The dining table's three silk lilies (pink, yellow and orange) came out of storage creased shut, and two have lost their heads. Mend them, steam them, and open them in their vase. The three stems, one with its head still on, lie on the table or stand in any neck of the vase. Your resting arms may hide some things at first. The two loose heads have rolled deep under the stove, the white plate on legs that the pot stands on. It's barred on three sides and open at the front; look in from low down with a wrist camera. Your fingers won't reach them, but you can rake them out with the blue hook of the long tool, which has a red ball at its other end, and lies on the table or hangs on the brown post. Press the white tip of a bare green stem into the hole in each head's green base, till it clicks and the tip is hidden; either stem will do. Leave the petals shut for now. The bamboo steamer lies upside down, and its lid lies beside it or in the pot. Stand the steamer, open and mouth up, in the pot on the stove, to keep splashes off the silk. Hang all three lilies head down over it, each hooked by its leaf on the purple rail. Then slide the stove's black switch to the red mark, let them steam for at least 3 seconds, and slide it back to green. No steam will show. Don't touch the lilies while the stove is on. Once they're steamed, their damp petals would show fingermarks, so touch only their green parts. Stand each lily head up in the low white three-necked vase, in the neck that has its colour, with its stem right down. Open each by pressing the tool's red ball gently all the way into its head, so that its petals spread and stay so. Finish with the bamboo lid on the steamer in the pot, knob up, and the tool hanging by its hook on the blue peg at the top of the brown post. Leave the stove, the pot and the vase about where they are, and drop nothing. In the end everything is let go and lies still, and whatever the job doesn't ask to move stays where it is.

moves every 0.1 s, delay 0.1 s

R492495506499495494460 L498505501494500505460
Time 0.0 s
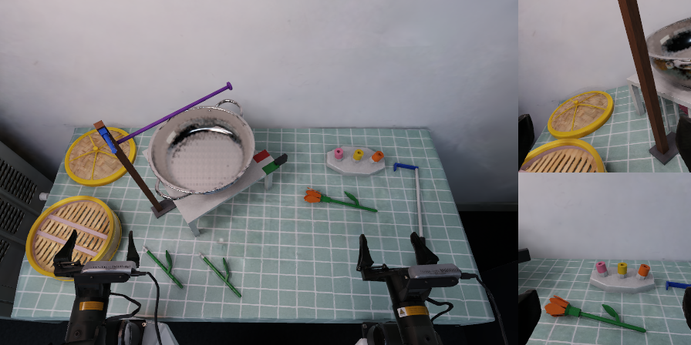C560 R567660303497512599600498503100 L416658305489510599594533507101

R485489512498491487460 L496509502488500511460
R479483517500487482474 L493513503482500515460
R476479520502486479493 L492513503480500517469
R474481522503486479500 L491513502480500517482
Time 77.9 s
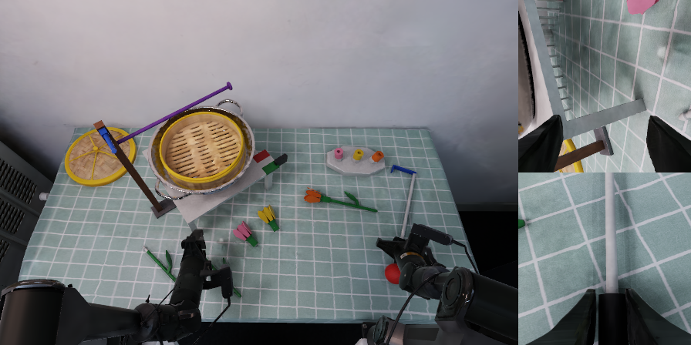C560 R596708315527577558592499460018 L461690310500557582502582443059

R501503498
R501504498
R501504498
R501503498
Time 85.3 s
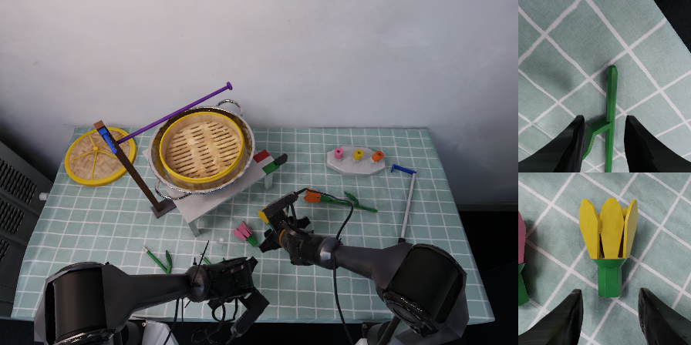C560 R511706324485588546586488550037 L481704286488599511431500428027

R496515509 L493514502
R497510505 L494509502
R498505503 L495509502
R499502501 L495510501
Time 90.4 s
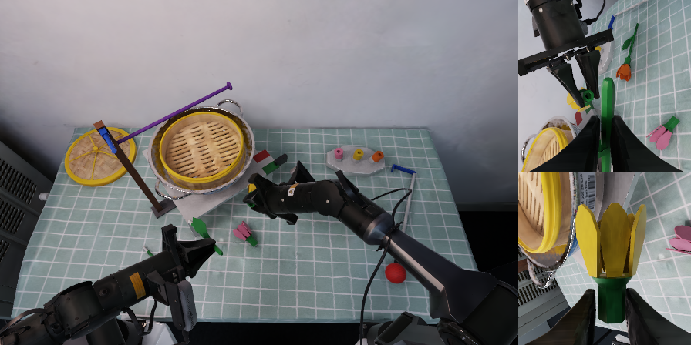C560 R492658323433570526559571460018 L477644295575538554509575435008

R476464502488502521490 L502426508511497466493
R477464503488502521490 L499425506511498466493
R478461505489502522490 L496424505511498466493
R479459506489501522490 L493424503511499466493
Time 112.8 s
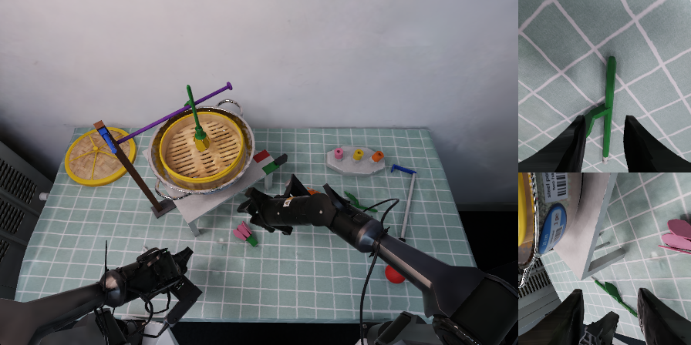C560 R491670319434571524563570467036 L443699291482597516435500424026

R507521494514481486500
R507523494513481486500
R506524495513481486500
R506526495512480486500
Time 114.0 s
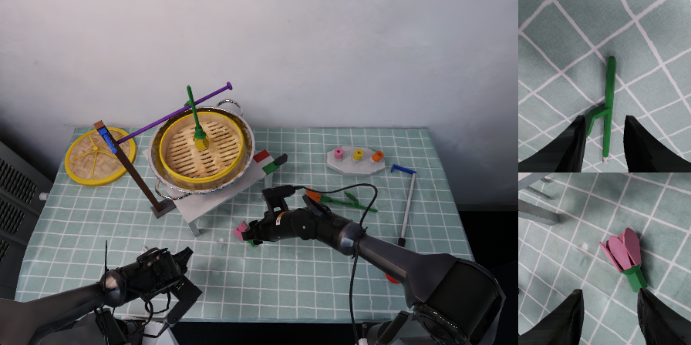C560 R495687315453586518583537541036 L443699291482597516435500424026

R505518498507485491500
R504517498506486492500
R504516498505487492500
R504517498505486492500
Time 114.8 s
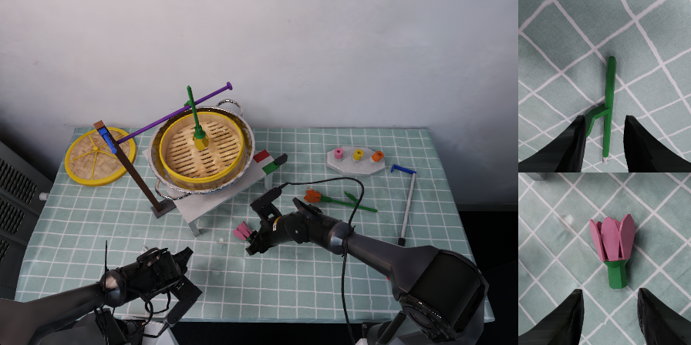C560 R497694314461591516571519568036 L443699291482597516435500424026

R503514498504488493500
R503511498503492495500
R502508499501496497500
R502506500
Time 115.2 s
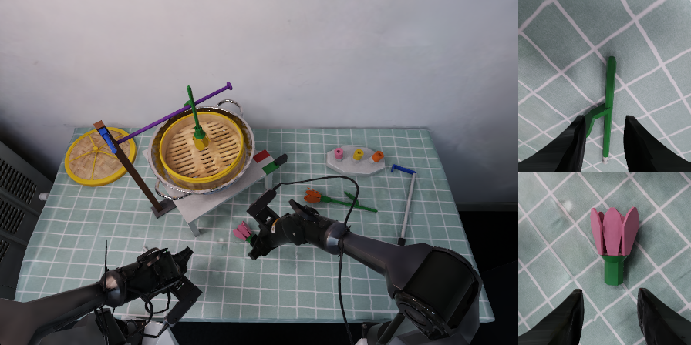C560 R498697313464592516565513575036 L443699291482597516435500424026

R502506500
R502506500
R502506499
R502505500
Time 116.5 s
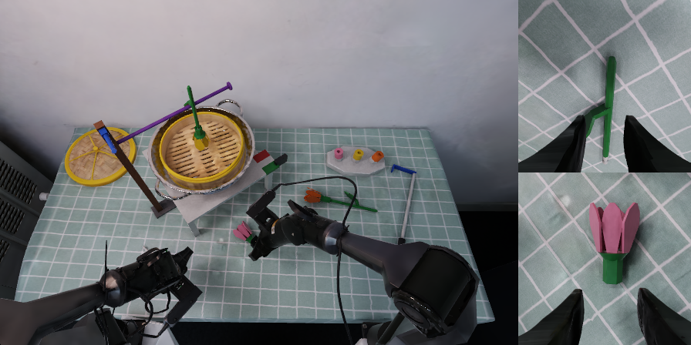C560 R498698313465592515564512576036 L443699291482597516435500424026

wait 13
R497510502499502501500 L497510501500501500500
R494519503499505501500 L494519502
R493522504498506502500 L493524502500502500500
R494517503498506502500 L494519502
R493513502498505502500 L495516502
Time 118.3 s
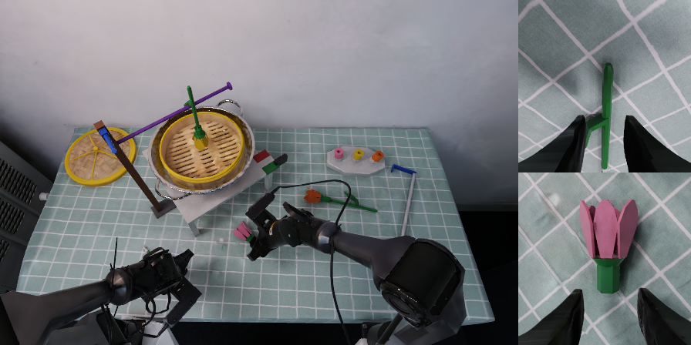C560 R497704314465593516566512574036 L442704291482597515434499425026

R494510502499503501500 L495514502
R494509501 L495514502
R494508501 L496512502
R493506502 L496511501
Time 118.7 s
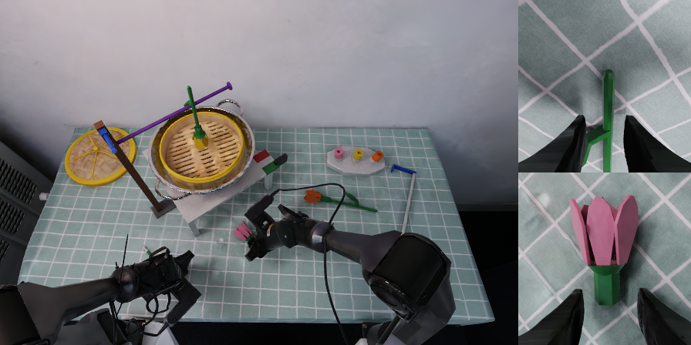C560 R496708315466593515568513572036 L441708292482597515433499426026

R493506502 L496511501
R493505503 L495511500
R493503503 L495509500
R494501502 L496506500
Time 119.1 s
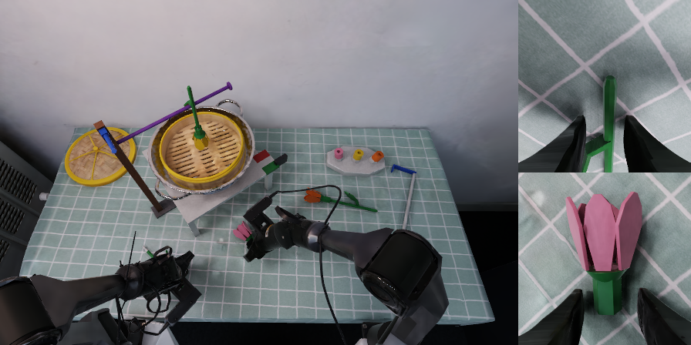C560 R495710315466593516568513572036 L441711292482597516433499426026

R496501501 L497504500
R497501500 L496503499
R497501500 L496503499
R497501500 L496503499
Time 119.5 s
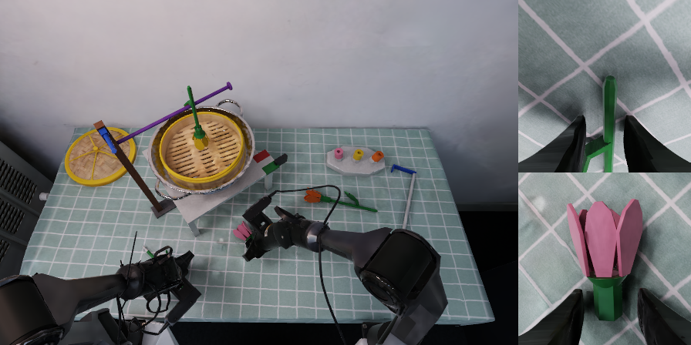C560 R495710315465592516568513572036 L441711293482597516433500426026

R498501500 L496503498
L496503498
L496503499
L496503499
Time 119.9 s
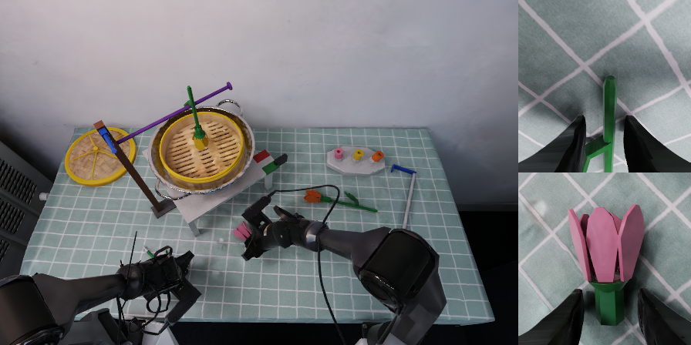C560 R494710316465592516569514571036 L441711293482597516433500426026

L496503498
L496503498
L496503498
L496503498
R500501499500500500463 L496503498499500500473
R500501499500500500463 L496503498499500500473
R501500499500500500479 L495503496499500501487
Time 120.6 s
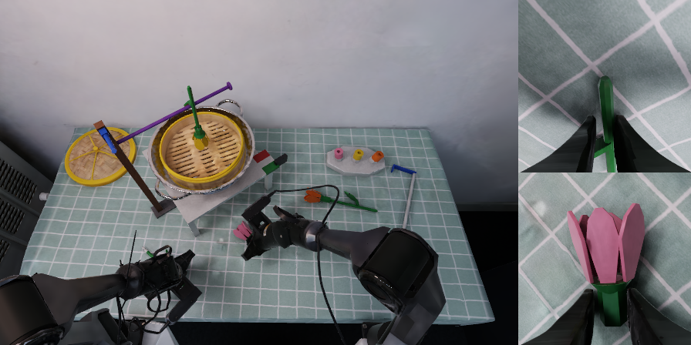C560 R494711316465592516569514571020 L442711294484597517433502426010

R501500499500500500481 L494503495498499502493
R501500499500500500481 L494503495498499502493
R501500499500500500481 L494503495498500502493
R505478497 L499481495499499500493
R509456496 L504458496501498498493
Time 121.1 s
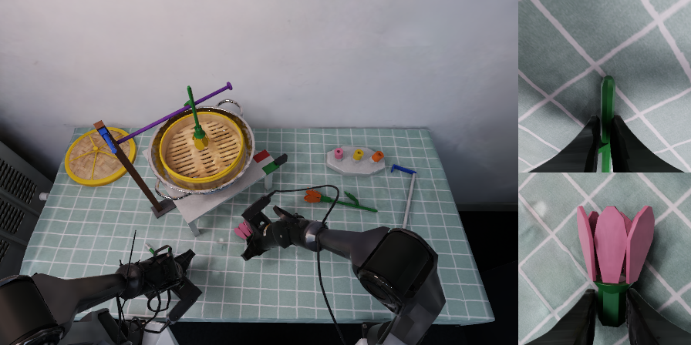C560 R494710316465592516569514571019 L441711294484597517433502426008

R508460497 L514456500504496491493
R504473501 L525463505508494485493
R500482504498507504490 L531472508510494480493
R500481504494514507490 L534474511511493478493
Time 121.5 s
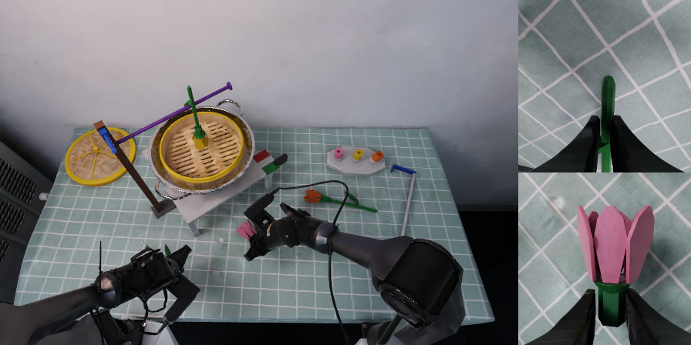C560 R496702313466593514569515571018 L444700293490597521437510423008

R500479504491519510490 L536472512511493476493
R501479504489522511490 L538470513511493475493
R500479503488522511490 L537467512511493474493
R500479501487521511490 L535464511511493474493
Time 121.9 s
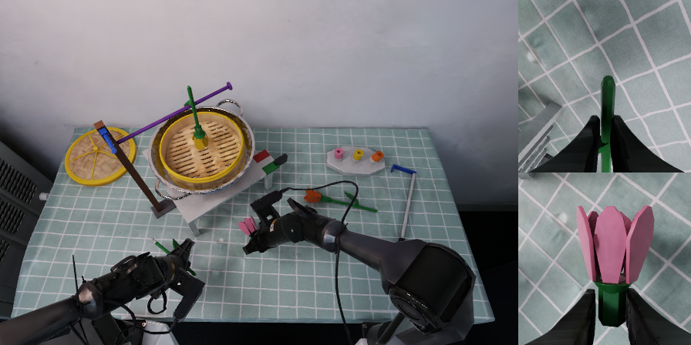C560 R496698313460591512578527556018 L453693296509595530447530421008

R500478501487521511490 L534461510510493473493
R500478501487521512490 L533459509510493473493
R499477502487520512490 L531456508509494473493
R499477501487520512490 L530454507509494472493
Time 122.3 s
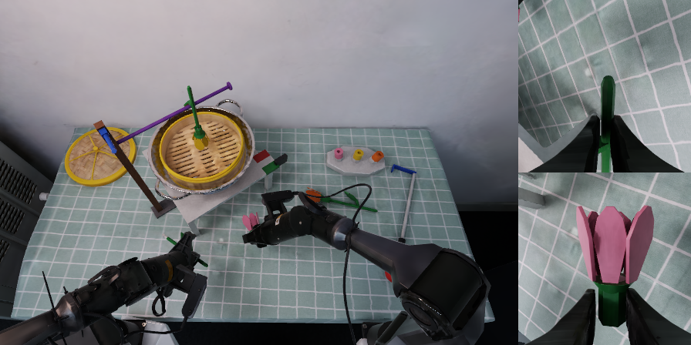C560 R496692313453588510585542532018 L461684299529587540462549421008

R499477500486520512490 L528451505508495472493
R499476501486519513490 L526449504508495471493
R499476501486519513490 L523447502508496471493
R498475500486518513490 L522445501507496471493
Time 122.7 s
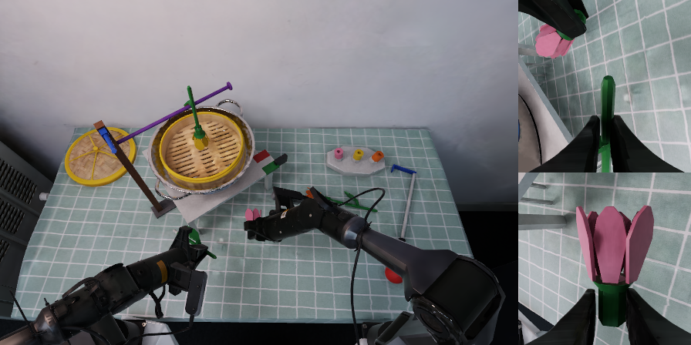C560 R495685313443582508582556507018 L468672300547574549481562424008

R498474500485518513490 L519444499507496471493
R498472501485518514490 L516442498506497471493
R498471501485517515490 L514440497506498470493
R498470502485517515490 L513439496506498471493
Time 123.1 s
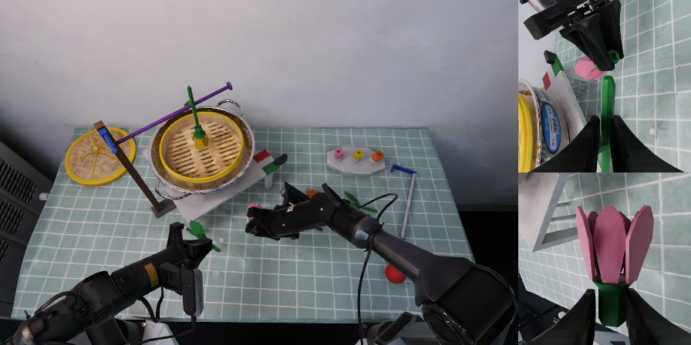C560 R494678313434575509573566482018 L473659299563556554502568427008

R499469502485516516490 L512439495506499471493
R499468502485516516490 L511438495506499470493
R499467502486515516490 L512438492505501470493
R499465502485514517490 L513438491504503469493
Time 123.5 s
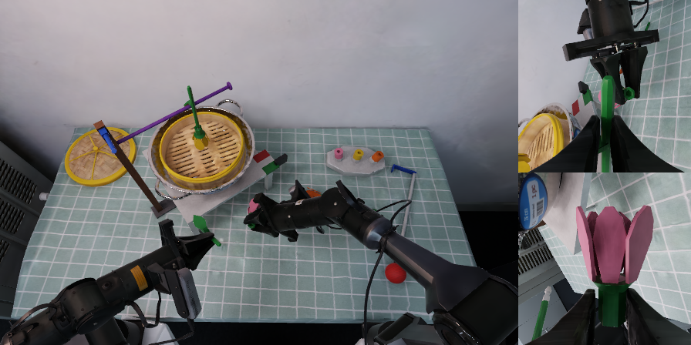C560 R493669314424564511556572459018 L476645298574536557521568430008

R500464503485514518490 L513438490503504469493
R501463503485513518490 L512438490503504469493
R501462503486513518490 L512439491502505469493
R502461503486512519490 L512439492502505469493
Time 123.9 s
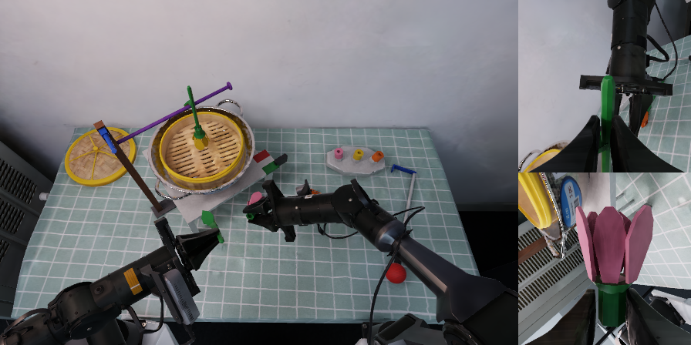C560 R492658316416552515534573441018 L481631295583513554536562430008

R503459504486511520490 L513441495501505469493
R504458504486511520490 L515444497501505470493
R505456504486510521490 L515451503501503472493
R507455503486509521490 L514455508500500472493
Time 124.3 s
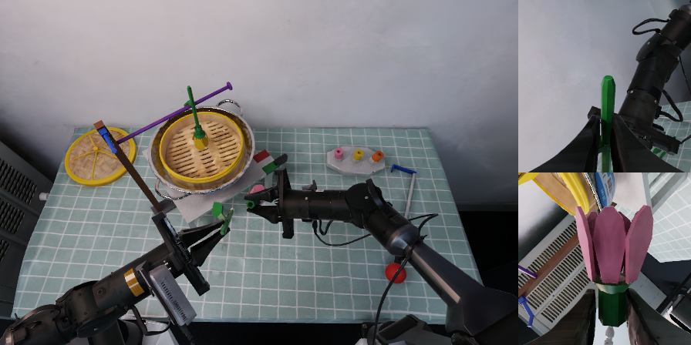C560 R493647317409536520511568427018 L486617294585488551550548428008

R505468501491506515490 L508466507500499480493
R503481500495503509490 L501475504500498487493
R502491499498501504490 L498482501501499492493
R502494499 L497485499502499495493
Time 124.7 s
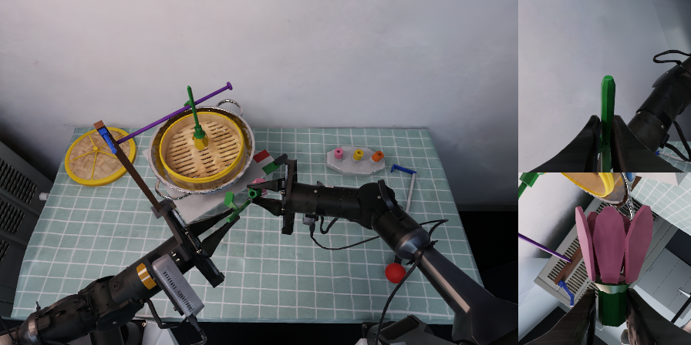C560 R494638318406525524497562421018 L489610296582475552557538428008

R502495499 L498487499501500495493
R502495499 L498487499501500496493
R502496499 L498489499501500496493
R501497499 L498492499500500497493
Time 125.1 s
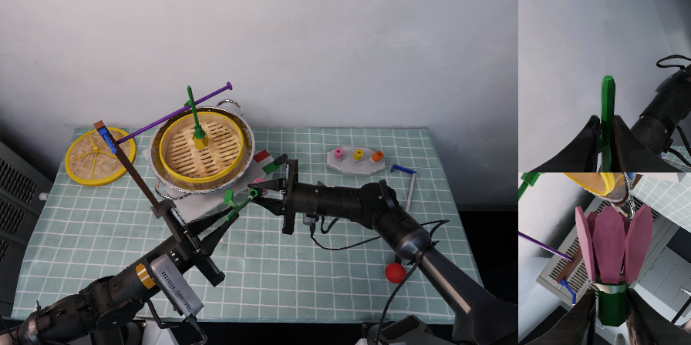C560 R494637318406524524496561421018 L489608296581472552559538428008

L498496499
hold
hold
hold
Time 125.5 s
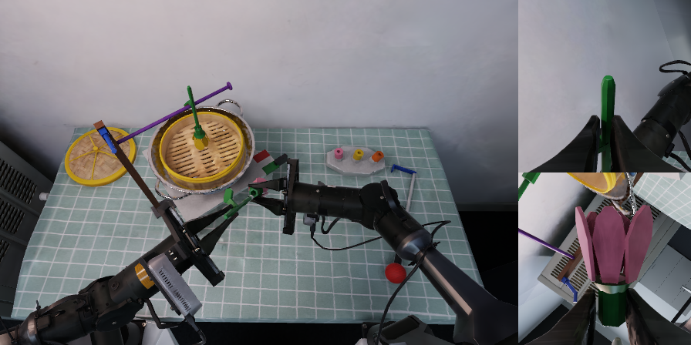C560 R494637318406524524495561421018 L489607296581472552559536428008

R500499498
R500497495500501498490
R500497493500502498490
R500498494500502497490
R499501498501501497490
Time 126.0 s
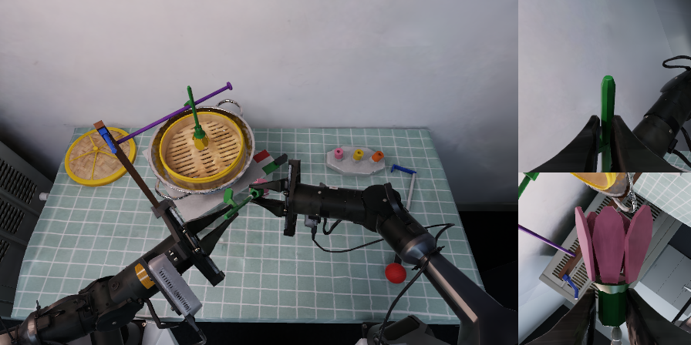C560 R494635316406524525494560420018 L489607296581472552559537428008

R499503501
R499502502
R499502502
R499502502
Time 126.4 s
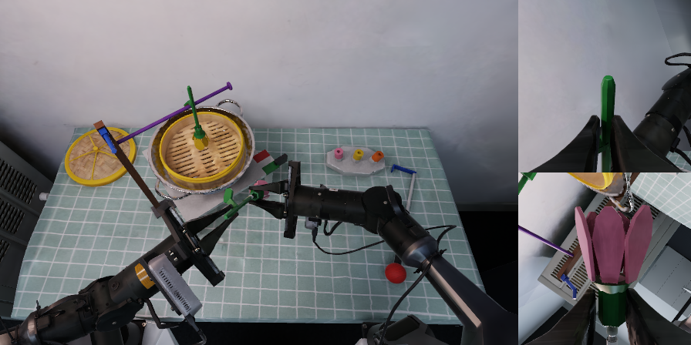C560 R494635316406525525495560420018 L489607296581472552559537428008

R500501502
hold
hold
hold
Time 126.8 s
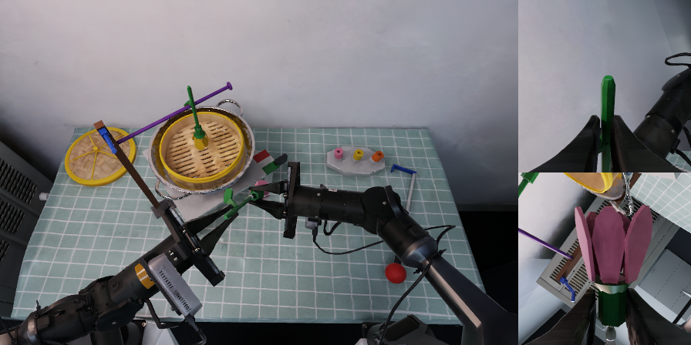C560 R494636316407526525495561421018 L489607296581472552559537428008

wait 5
R499500500
R498500500
R498500500
R497500500
R498499499
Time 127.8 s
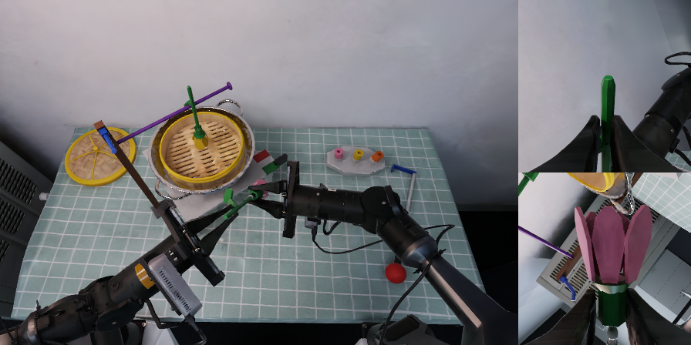C560 R494635316407526525496561421018 L489607296581472552559537428008

R498498498500499501490
R499498498
R499497497
R498495496501499501490
R498494495
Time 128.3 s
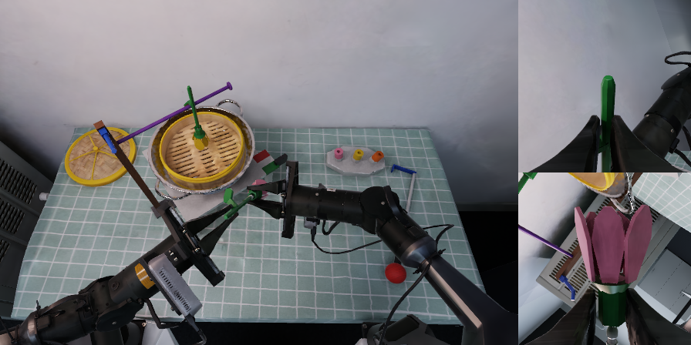C560 R493635316407526525496562421018 L489607296581472552559537428008

R499493495502498502490
R499492496
R499494496
R499494496
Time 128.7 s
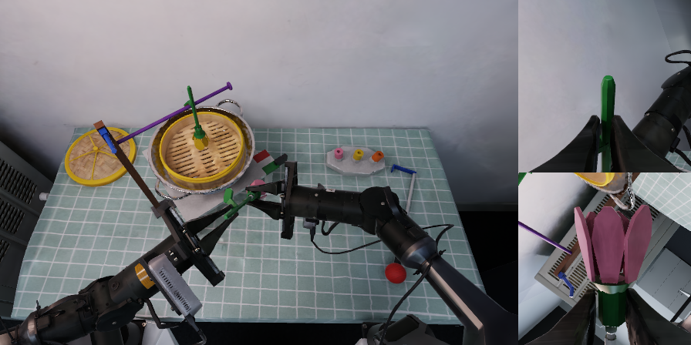C560 R493634315406525525496562422018 L489607296581472552559537428008

R500495497
R500496497
R500496497
R499496497
R499496497
R500498497
